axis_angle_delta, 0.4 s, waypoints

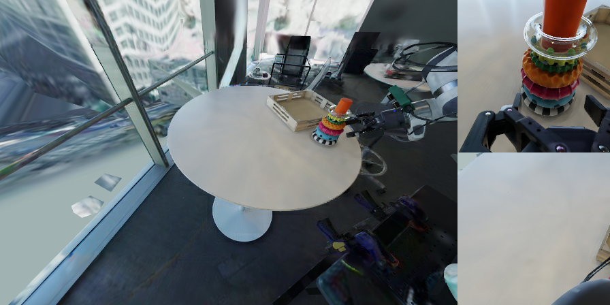R 504 -173 73, 63 53 -57, 63 -77 -2, 88. Camera 279 510 466, 60 -34 -72, -47 -88 2

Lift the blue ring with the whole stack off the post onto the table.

position: 1.9 1.4 -2.4; rotation: -0.44 -0.11 -0.89 3.4
